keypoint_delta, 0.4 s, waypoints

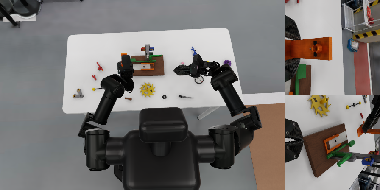R 202 1155 527, -78 58 22, 29 2 96, 0. L -127 1141 581, -16 60 78, 99 10 12, 36. Camera 1250, -1 95 30, 100 1 0

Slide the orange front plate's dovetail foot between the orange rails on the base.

R500500499 L540545495500472513571483525
